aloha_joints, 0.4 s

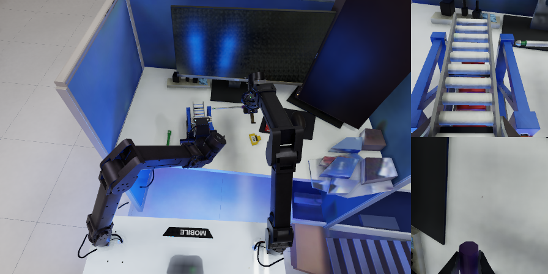R joints 7 128 115 -46 -2 91, 553 -217 125, 49 8 -87, -86 -11 -50, 13. L joints -56 118 78 0 -54 -34, 408 -23 132, 91 13 -40, 14 -99 0, 47. Camera -171 -44 946, 56 0 -83, 4 -100 3
[-0.969, 2.051, 1.368, 0.002, -0.951, -0.600, 0.53, 0.126, 2.226, 2.010, -0.797, -0.043, 1.580, 0.15]

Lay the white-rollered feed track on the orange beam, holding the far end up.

[-0.969, 2.062, 1.358, 0.026, -0.949, -0.600, 0.37, 0.126, 2.226, 2.010, -0.797, -0.043, 1.580, 0.00]
